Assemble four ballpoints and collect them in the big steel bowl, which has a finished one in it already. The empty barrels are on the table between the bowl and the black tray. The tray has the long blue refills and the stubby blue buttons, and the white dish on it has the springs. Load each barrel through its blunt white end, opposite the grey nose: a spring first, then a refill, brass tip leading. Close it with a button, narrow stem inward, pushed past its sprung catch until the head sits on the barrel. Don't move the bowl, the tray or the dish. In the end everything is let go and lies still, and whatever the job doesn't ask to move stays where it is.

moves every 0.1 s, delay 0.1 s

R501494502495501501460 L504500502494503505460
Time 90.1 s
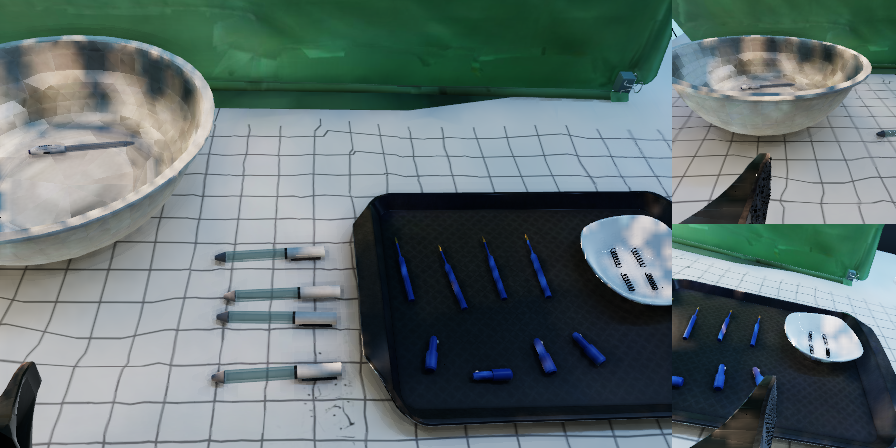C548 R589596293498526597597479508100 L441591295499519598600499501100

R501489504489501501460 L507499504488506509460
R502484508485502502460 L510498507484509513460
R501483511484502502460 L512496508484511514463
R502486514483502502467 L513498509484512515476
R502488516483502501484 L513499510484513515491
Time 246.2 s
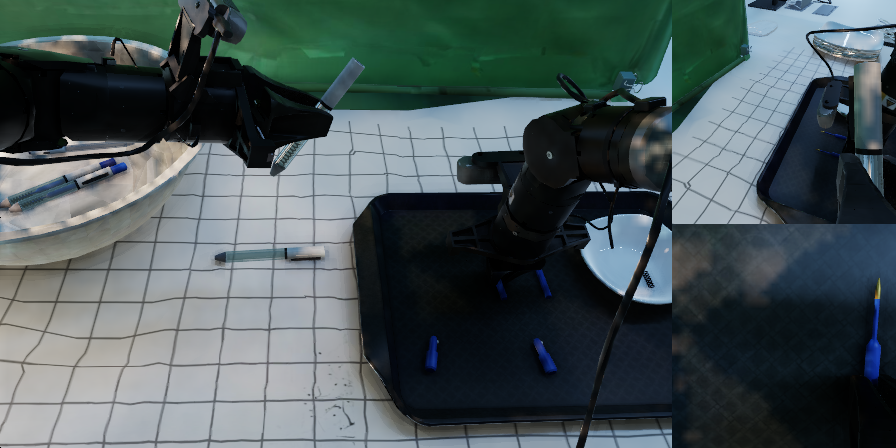C548 R554629345500599515600499507006 L504577350589530535538492408013

R502507498
R501484498500500499496
R501460499501499499496
R497444502507494497496
R492431509515489495496
R492448510514468491496
R493468506508449486496
R496483502503435482496
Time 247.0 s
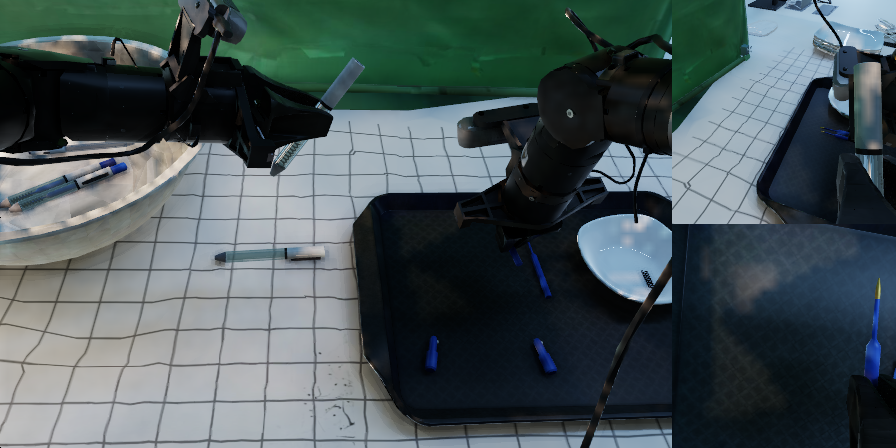C548 R553614346503597524594489534006 L504577350589530535538492408013

R497487501502431480496
R496487502502430480496
R497487503502430480496
R496487503502429481496
R496487502502429481496
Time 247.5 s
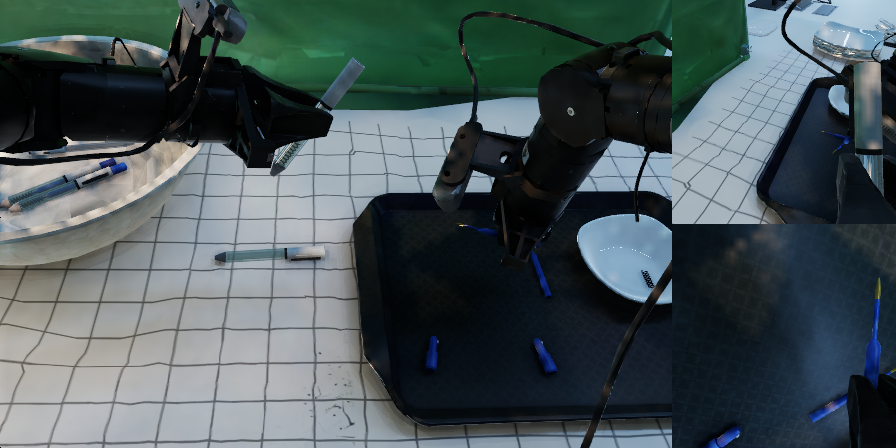C548 R554614347504597525519475595006 L504577350589530535538492408013

R493471506508448484496
R489454509515466488496
R486440512520479492496
R484434514523482494496
R483434514523483495496
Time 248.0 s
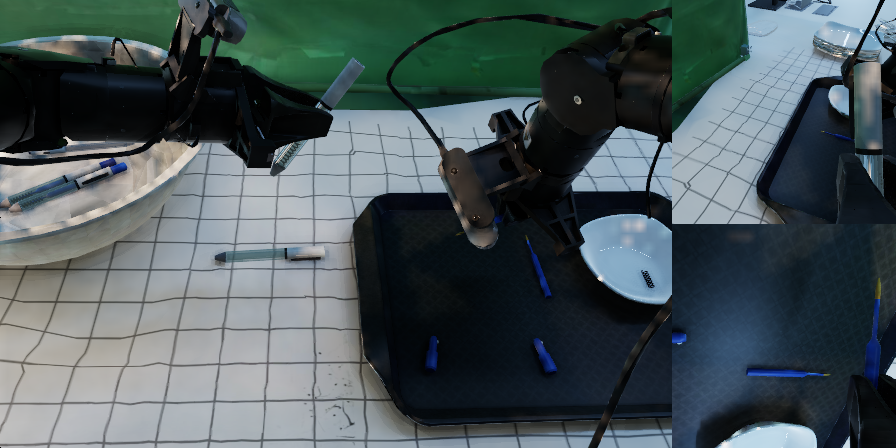C548 R552602349505592539464465586006 L504577350589530535538492408013

R483435514523483495496
R483434513524484495496
R483434513524484495496
R481433512524484495496
R480432512524484495496
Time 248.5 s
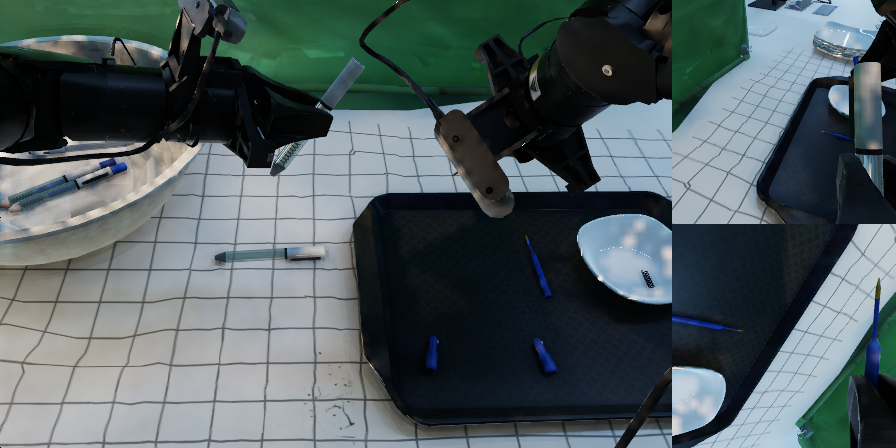C548 R546582354501578563443449564006 L504577350589530535538492408013

R476431511524483495496
R473431510524483495496
R469431509524483495496
R465430508523484495496
R462431507523484496496
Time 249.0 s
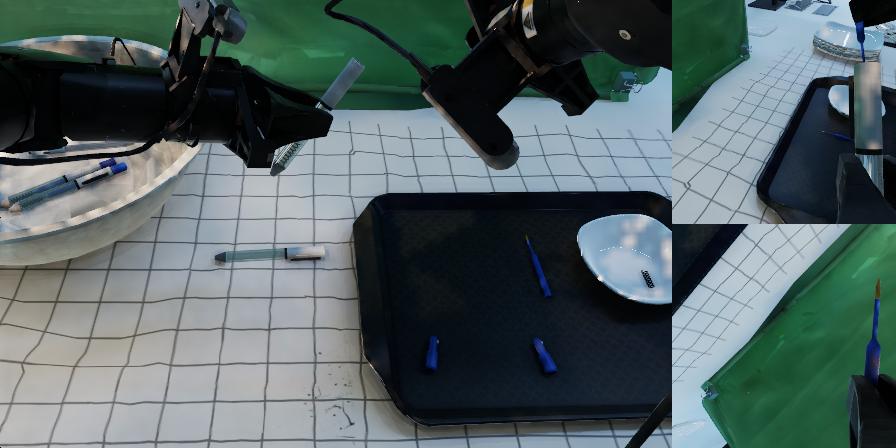C548 R536561359490558581426442533006 L504577350589530535538492408013

R459433506522484496496
R467460502516489497496
R478482498510494499496
R486495496505498501496
R490499495503499502496
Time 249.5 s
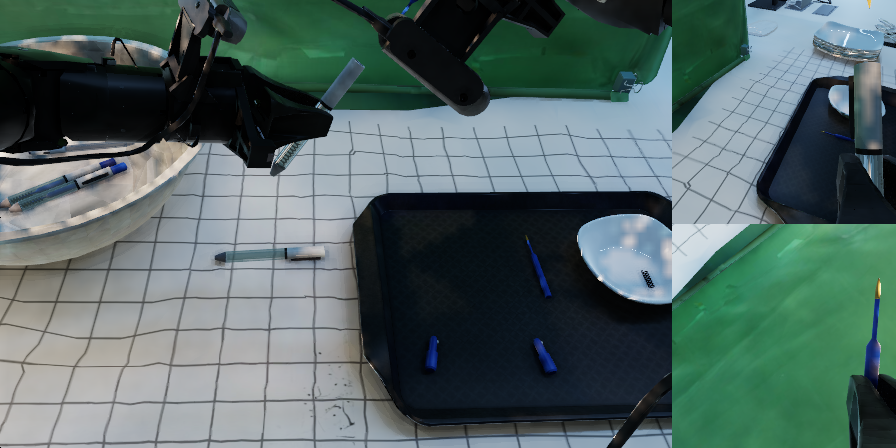C548 R525549361482545588420442513006 L504577350589530535538492408013

R492498495503499502496
R492497495503499503496
R492496495503499503496
R492495495503499503496
R492494495503499503496
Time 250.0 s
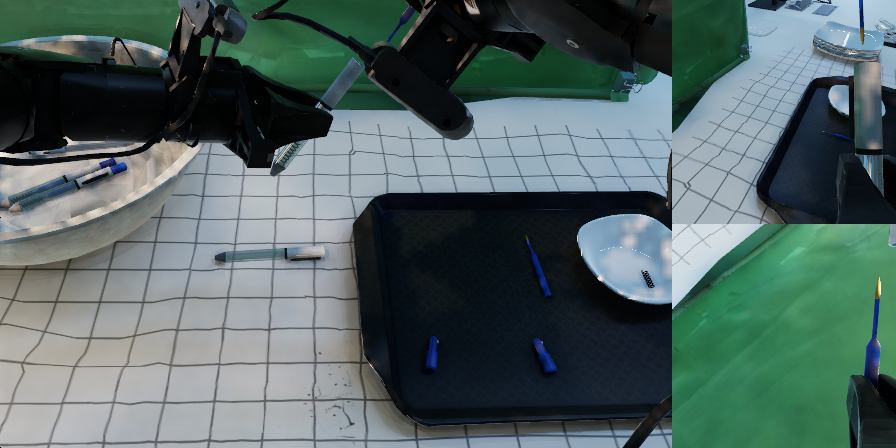C548 R523554360482545588420442513006 L504577350589530535538492408013

R493491496503499503496
R494489497503499503496
R495488497502499502496
R496489497502498502496
R496489497502498502496
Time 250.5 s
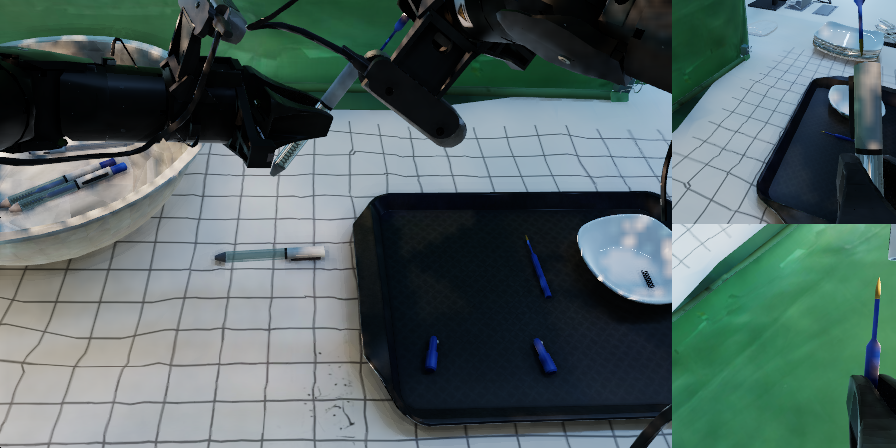C548 R523555360482545588420442513006 L504577350589530535538492408013

R496488497503499503496
R497488497502499503496
R497489497502499502496
R499491498
R500493499
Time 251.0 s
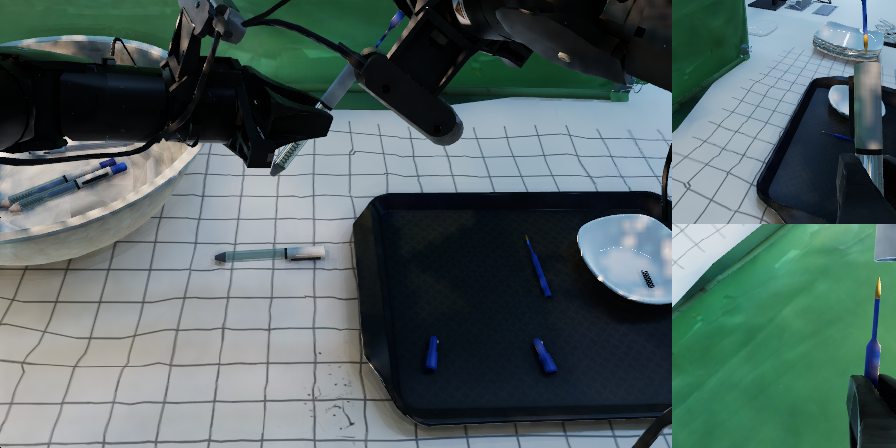C548 R522553359480543588420440511006 L504577350589530535538492408013

R500497500
hold
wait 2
R499503500
R497505500
R496508500
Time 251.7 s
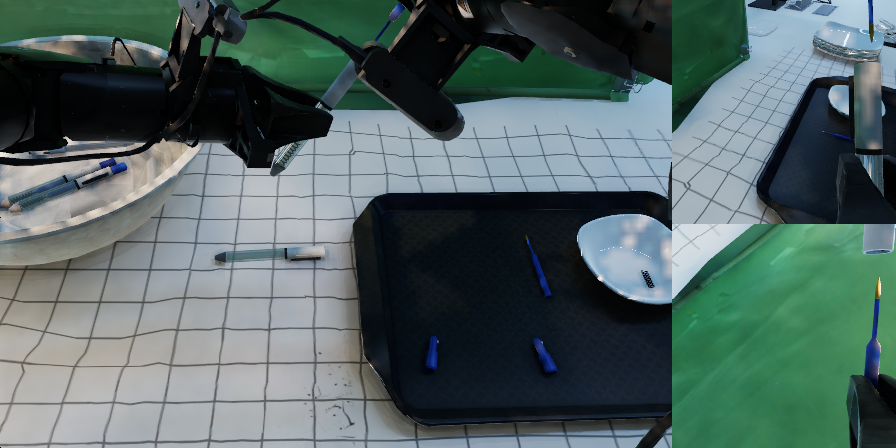C548 R521552359480542588421440510006 L504577350589530535538492408013

R497508500
R499509501
R499509501
R500508501
R500509501
R500509501
R500508501
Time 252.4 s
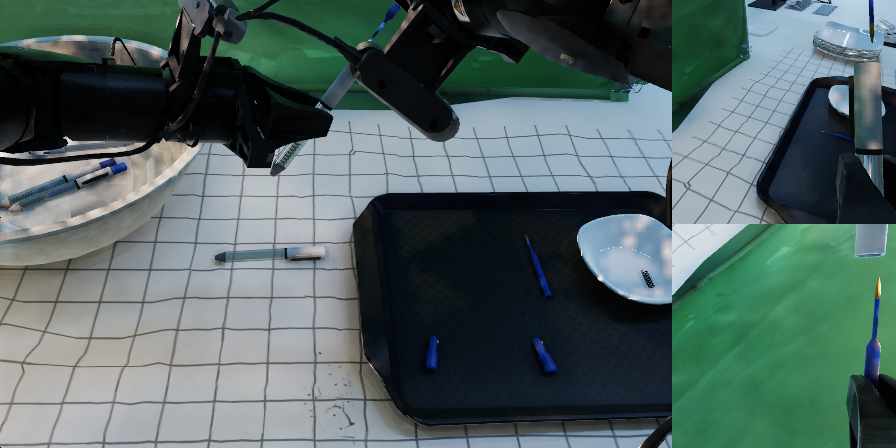C548 R521552359479541589421440510006 L504577350589530535538492408013

R499506501
R499504501
R500501500
hold
hold
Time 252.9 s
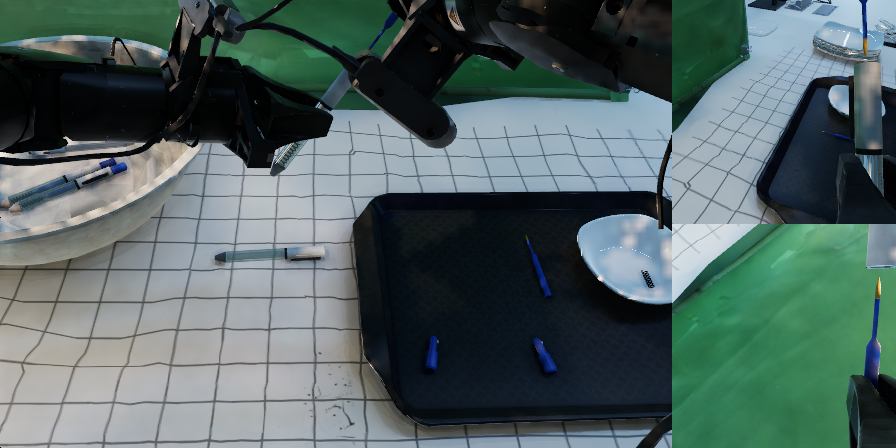C548 R521554359480542588421440511006 L504577350589530535538492408013

hold
R499502499
R499503499
R498504499
R498503499
R497502498
R496502498
R494504497
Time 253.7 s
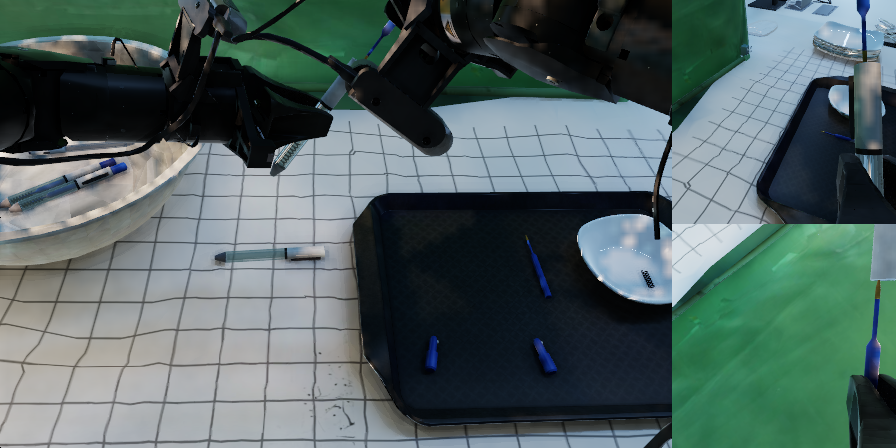C548 R520555358480542588421440511006 L504577350589530535538492408013

R494507497
R492511497
R491513496
R491512496
R492510496
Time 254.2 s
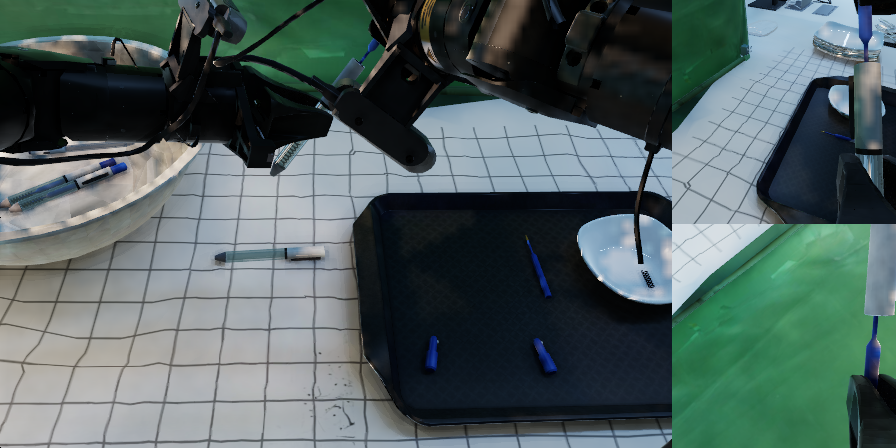C548 R517559357480542588420440510006 L504577350589530535538492408013

R493508497
R495505499
R496505499
R496506498
R495507498
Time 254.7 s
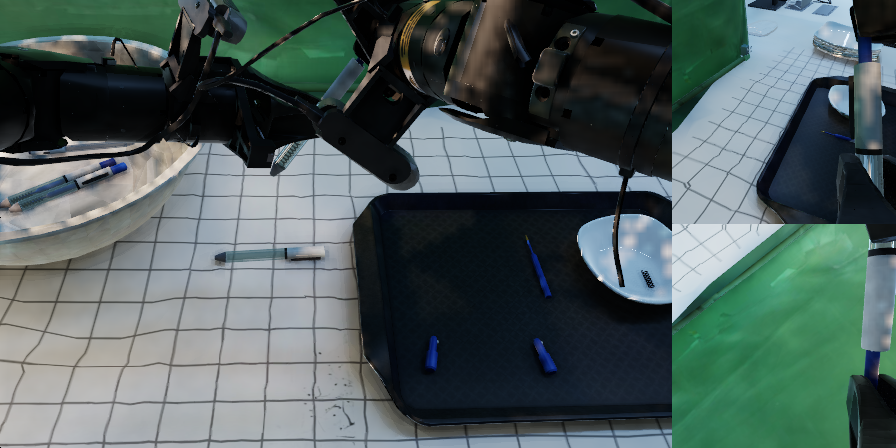C548 R515561356480542588421440510006 L504577350589530535538492408013

R495507498
R497505499
R499503499
hold
hold
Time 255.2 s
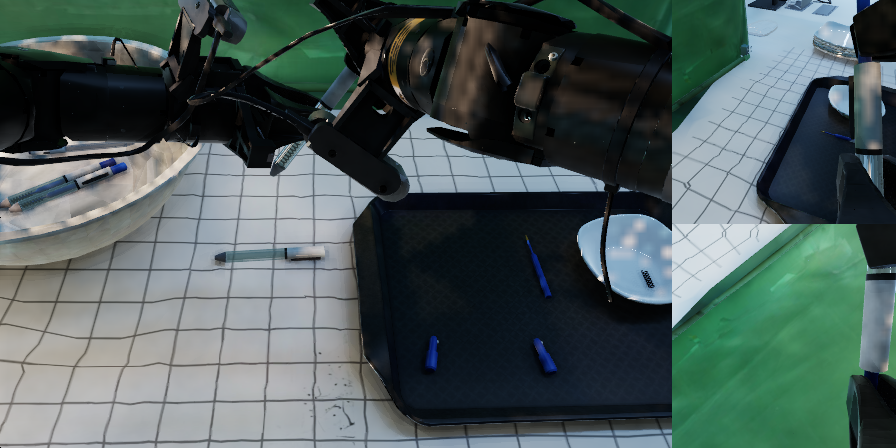C548 R513563355480542588421440510006 L504577350589530535538492408013

hold
hold
R500500500500501500518
R500500500500501500518
R500500500500500500511
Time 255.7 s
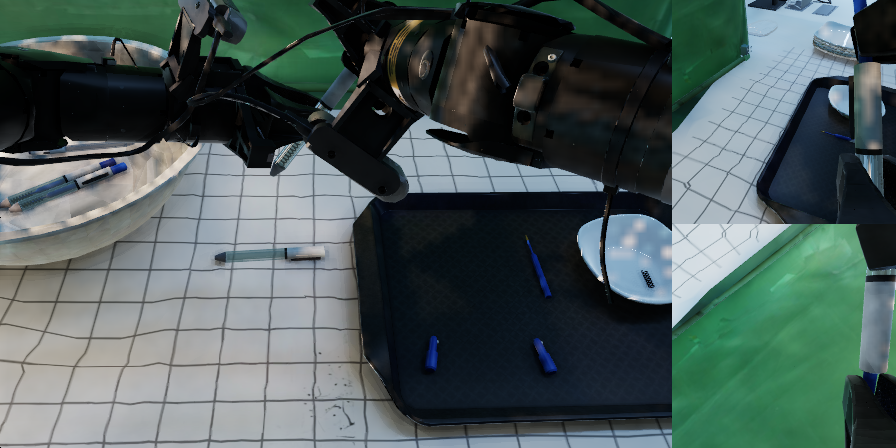C548 R513563355480542588421440510021 L504577350589530535538492408013

hold
hold
hold
R516500499496502500500
R531501497493503500500
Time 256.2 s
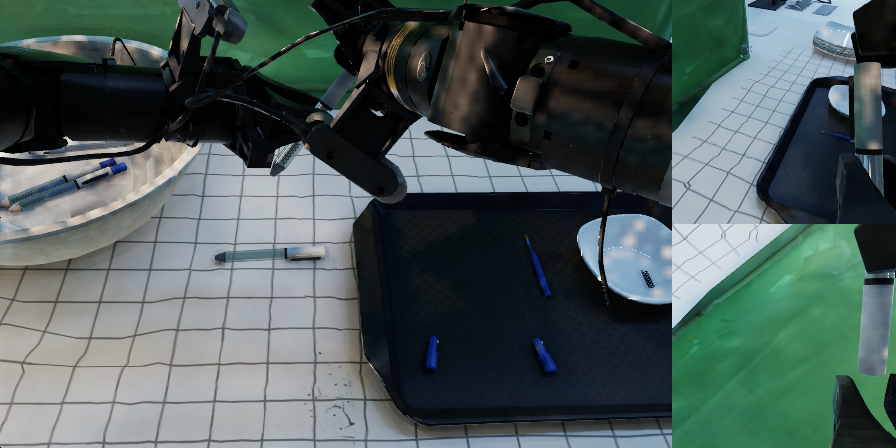C548 R513563355479543588421440511022 L504577350589530535538492408013

R534500496492503500500
R533509491490505501500
R528520484487505501500
R527529479485506501500
R520521485489505501500
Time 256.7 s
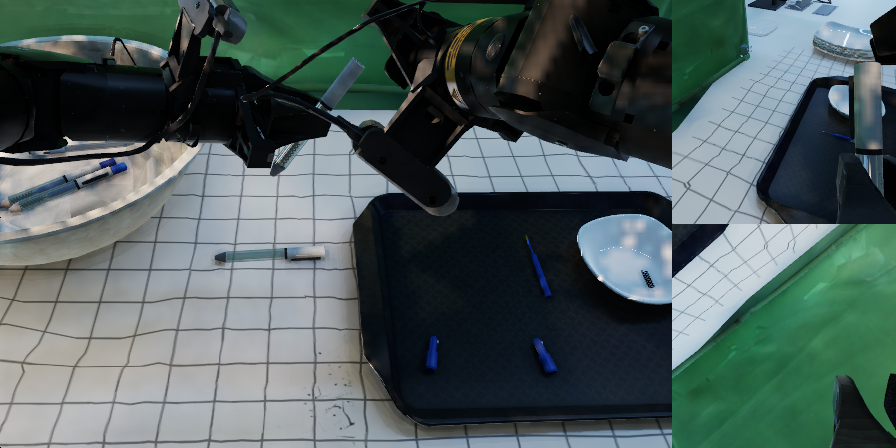C548 R525569350484556581421443524022 L504577350589530535538492408013

R520520485489505501500
R522523483488505502500
R526528480485506501500
R520520485489505501500
R519520485489505501500
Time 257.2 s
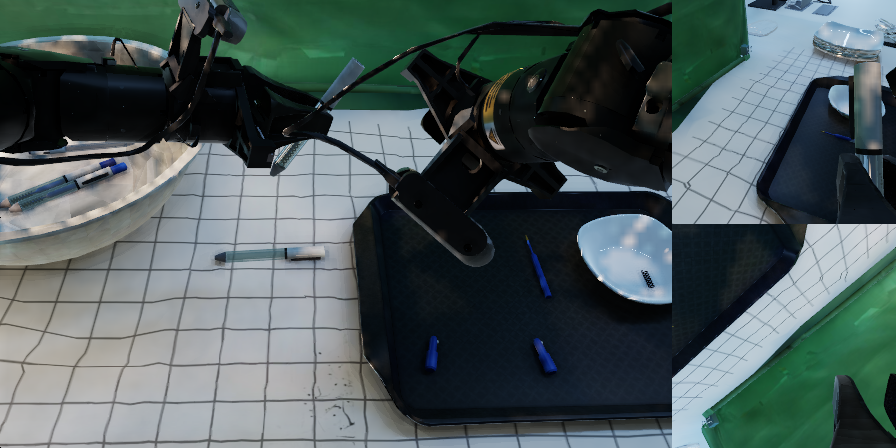C548 R533579344489569572423448538022 L504577350589530535538492408013

R521523482488505502500
R525528479485506501500
R519521484489504501500
R511510491492521516500
R505501497494538531500
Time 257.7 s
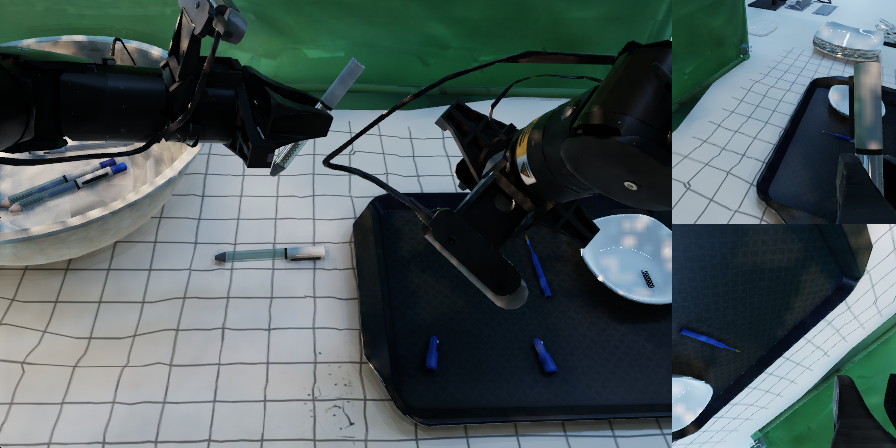C548 R539588338493579561429453552022 L504577350589530535538492408013

R503498499494552541500
R503498499494556545500
R503498499494558546500
R503498499494558546500
R502497500494558546535
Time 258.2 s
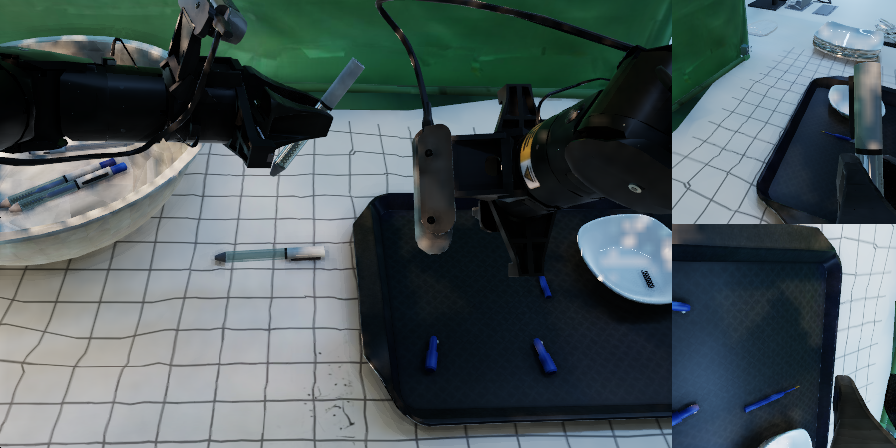C548 R540589337494579561517441579022 L504577350589530535538492408013

R502497499494557546535
R502498499494557546520
R502498499494558546500
R509509492491542531500
R517520485488525516500
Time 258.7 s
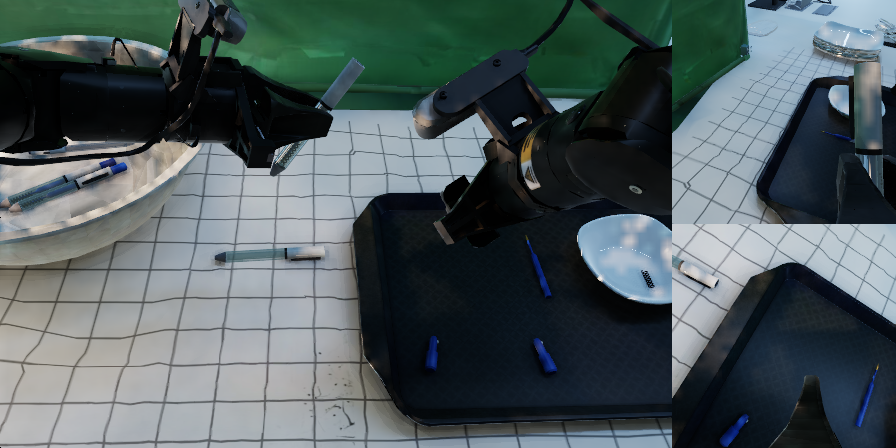C548 R540590336494580559591481536056 L504577350589530535538492408013

R523528479485512505500
R518520484489506502500
R518520484489505502500
R519522482488505502500
R523528479486505501500
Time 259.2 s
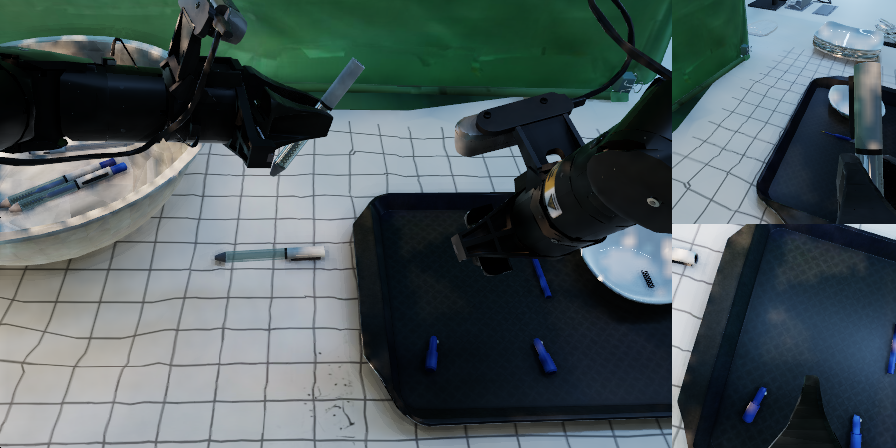C548 R548600329497589545596490527056 L504577350589530535538492408013

R517520484490504501500
R517520484489504501500
R519522482488504502500
R522526479486505501500
R517521483489504501500
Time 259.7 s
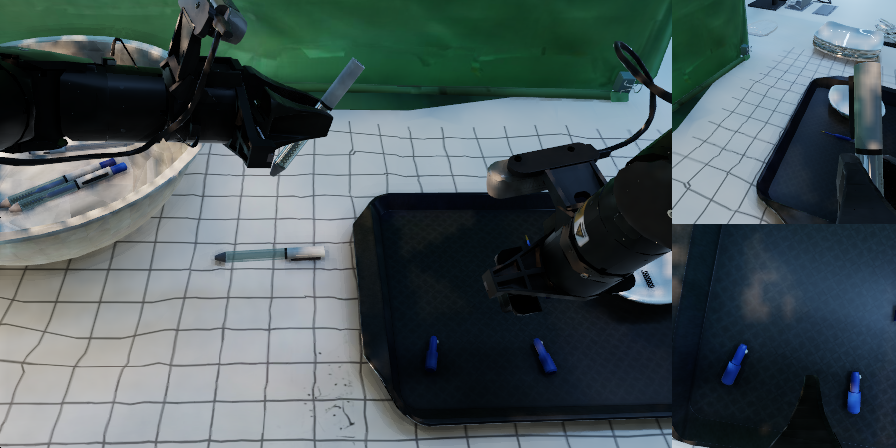C548 R556610322498596529597495522056 L504577350589530535538492408013

R512519487491503501500
R509520490493502501500
R509520491493502501500
R507517493495502501500
R505514496496502501500
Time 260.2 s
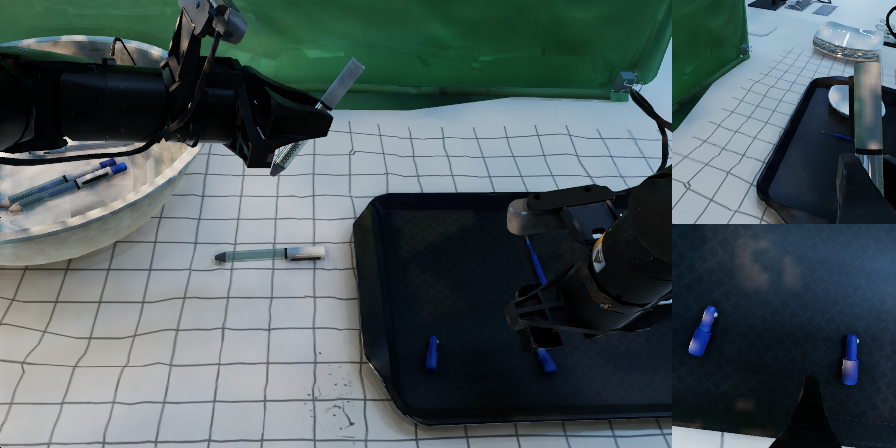C548 R560617317500598519598497519056 L504577350589530535538492408013

R504511497497501501500
R503510498
R503509498498501501500
R503510498
R503509498498502501500
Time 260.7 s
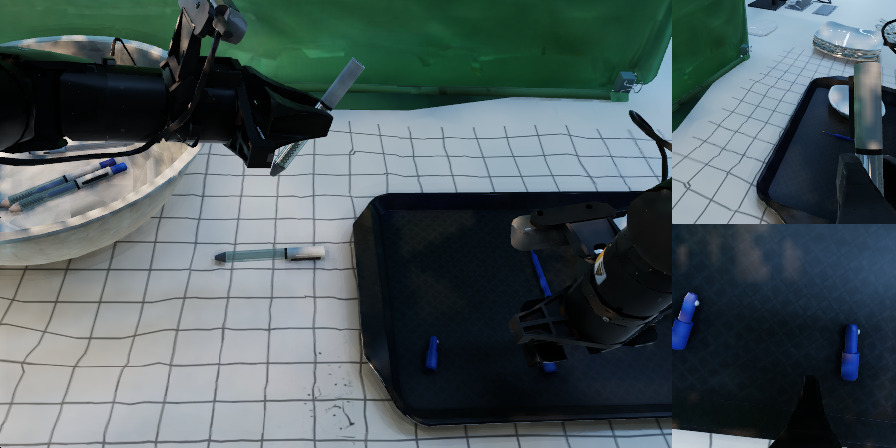C548 R562620316500599515598497518056 L504577350589530535538492408013

R502507499
R501504500
R501503500
R500502500
R500502501
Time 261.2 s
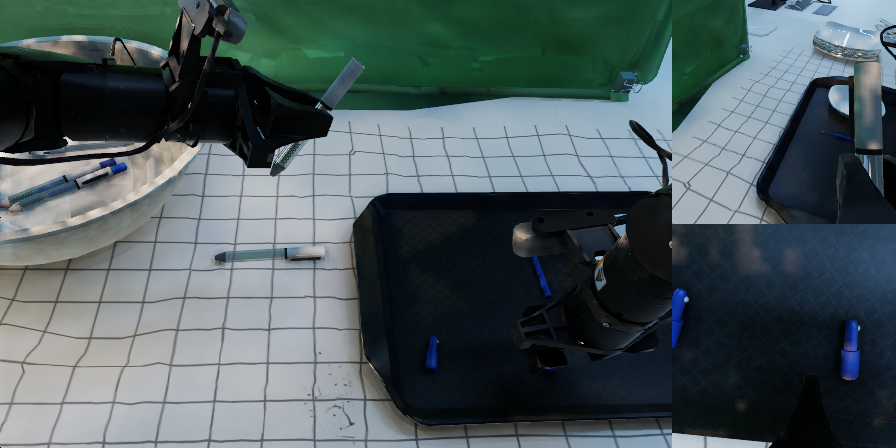C548 R562622315500599514598497517056 L504577350589530535538492408013

hold
hold
hold
hold
R500505499500500500473
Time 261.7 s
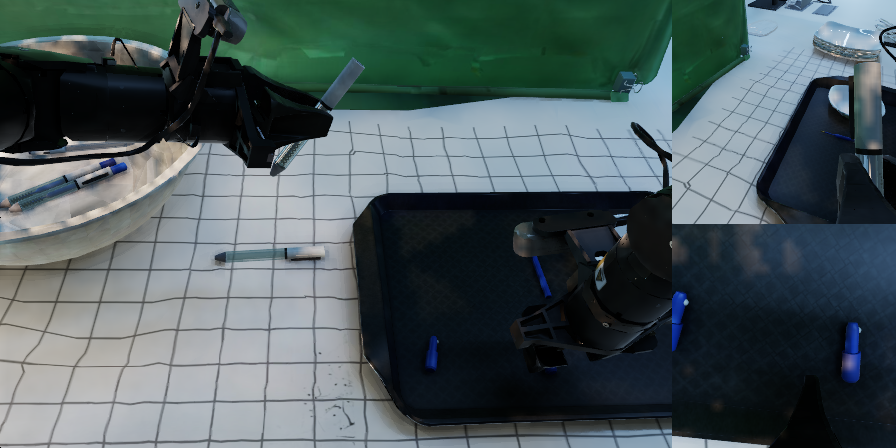C548 R562622315499599514599498517056 L504577350589530535538492408013

R500510498500500500473
R500512498500500500485
R500511498
R500513499
R499516500
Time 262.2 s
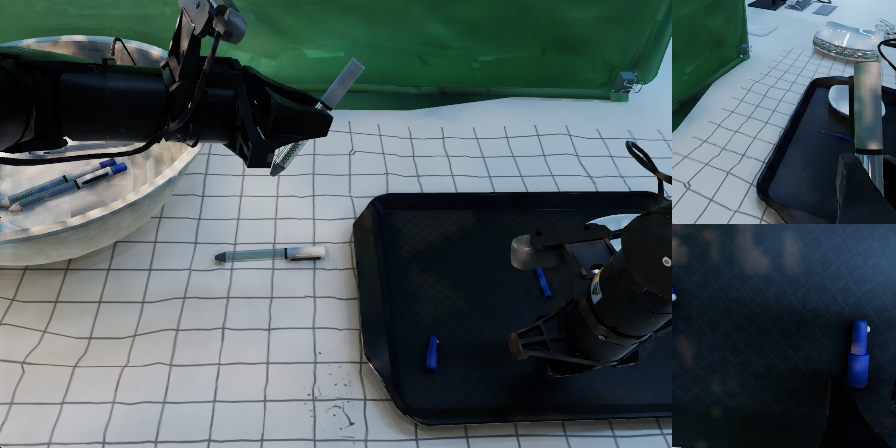C548 R562626314499599514599498517029 L504577350589530535538492408013

R499514500
R499510501
R499506501
R500507500
R500507499
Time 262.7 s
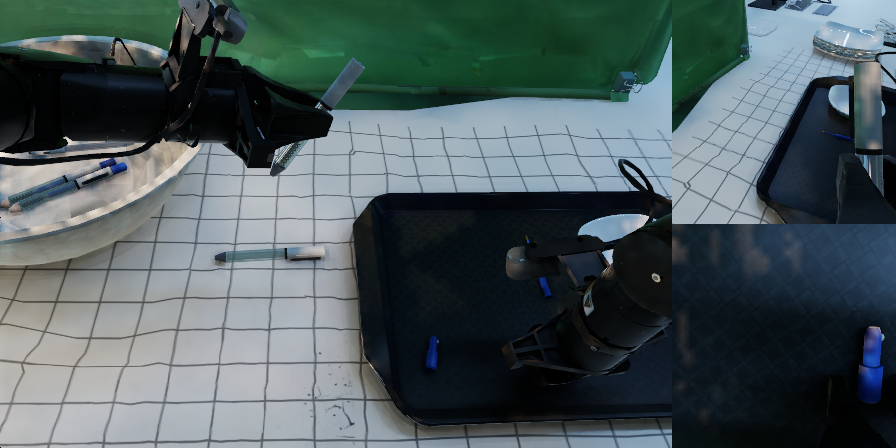C548 R562629315499599515598499517029 L504577350589530535538492408013

R501507498
R501507498499500500472
R501507497499500500472
R503507496498500499486
R503507495497500498491
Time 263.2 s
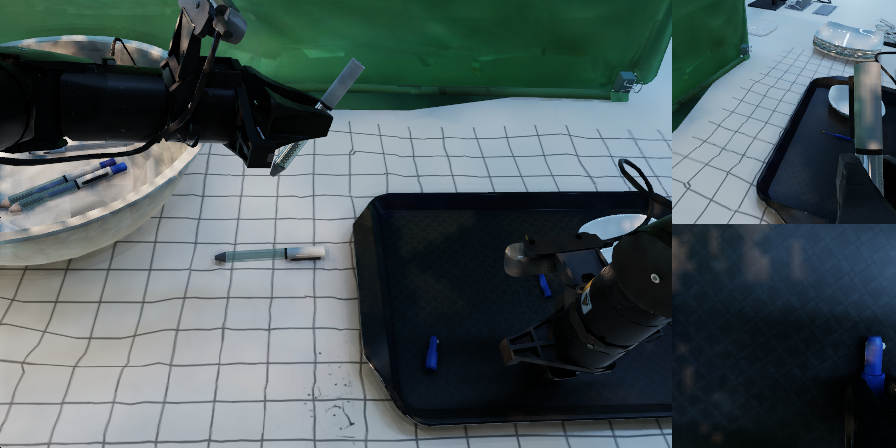C548 R561629316497599516599500517010 L504577350589530535538492408013

R503506495497500498491
R503506495497500499491
R502483496498499498491
R501460497
R493446507505495496491
R483438519513491496491
R485457517513469492491
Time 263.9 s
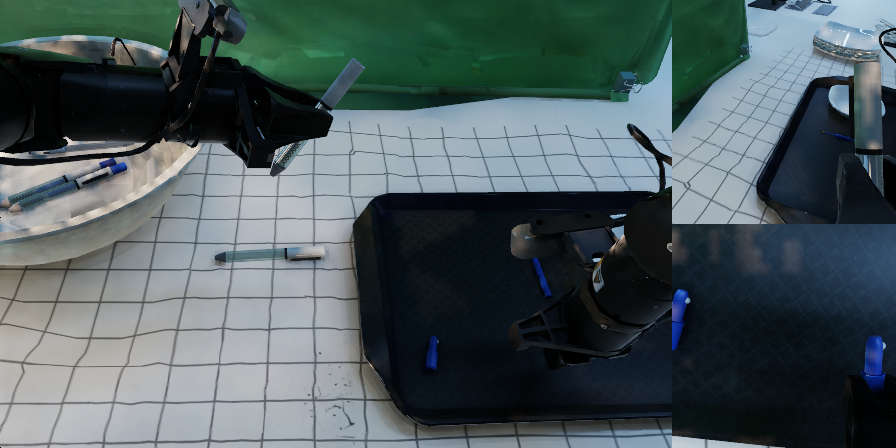C548 R560618317500598518598496521010 L504577350589530535538492408013

R491474510508450487491
R497487503504436482491
R498490501503431480491
R498491501503429480491
R497491502503429480491
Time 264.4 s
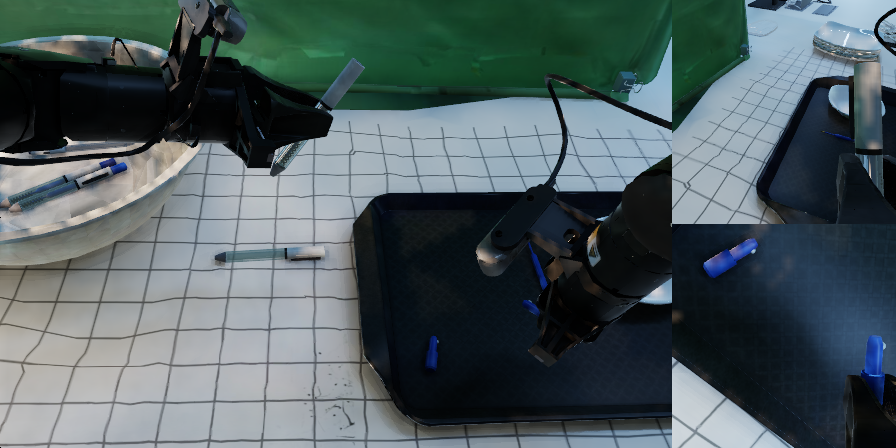C548 R559614320501597524550479584010 L504577350589530535538492408013

R497491502503429481491
R497490502503429481491
R489475512509448484491
R480459522515467488491
R474447528520481493491
